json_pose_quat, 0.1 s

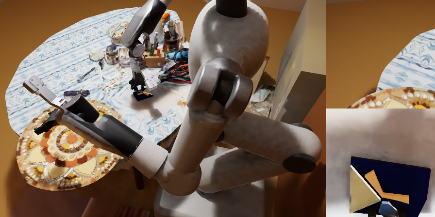R 351 -162 19, -1 -1 -100, 68 74 -1, 23. L 563 227 184, 79 -11 -60, -14 -99 -1, 69. Camera 15 655 924, 17 -62 -77, -97 -26 0
{"right": {"position": [0.351, -0.162, 0.019], "rotation": [0.004, -0.363, -0.932, 0.005], "gripper": 0.023}, "left": {"position": [0.563, 0.227, 0.184], "rotation": [0.028, 0.892, -0.064, 0.446], "gripper": 0.069}}

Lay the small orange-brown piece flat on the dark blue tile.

{"right": {"position": [0.351, -0.162, 0.021], "gripper": 0.022}}
